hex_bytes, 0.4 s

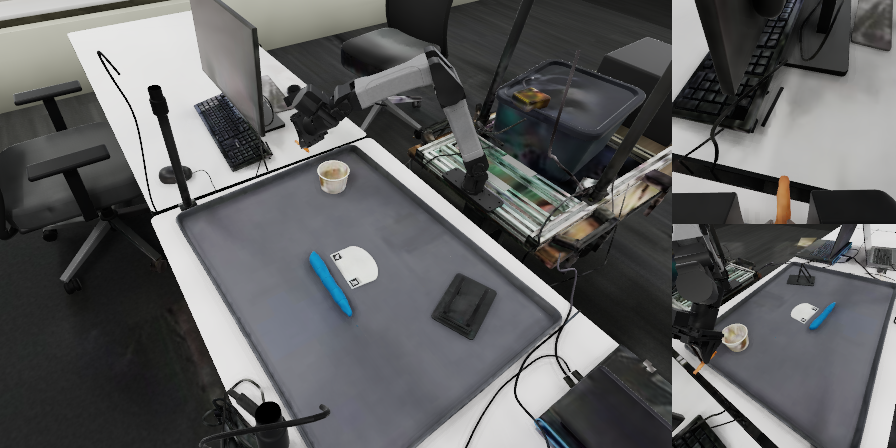R -85 707 997, -54 63 56, 70 -4 71, 9. Camera 799, 1 73 69, 100 -2 0

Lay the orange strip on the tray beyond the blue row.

6F660966990980D735F64
